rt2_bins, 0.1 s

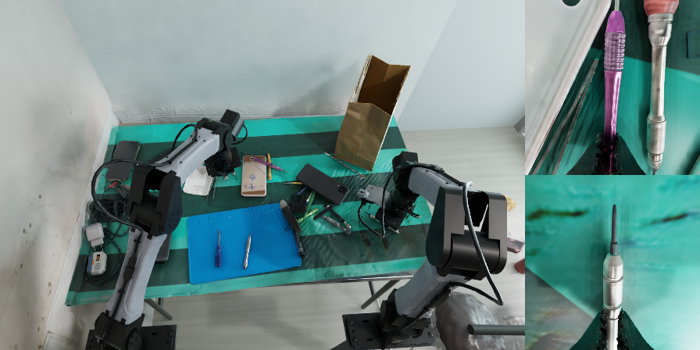R 277 -372 13, 0 -1 -100, 75 -66 0, 9. L 477 92 14, 19 2 -98, 25 -97 3, 8. Camera -109 5 864, 56 -3 -83, -6 -100 0

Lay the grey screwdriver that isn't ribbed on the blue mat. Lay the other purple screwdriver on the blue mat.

0 127 129 138 128 129 128 255 128 127 139 126 127 127 255
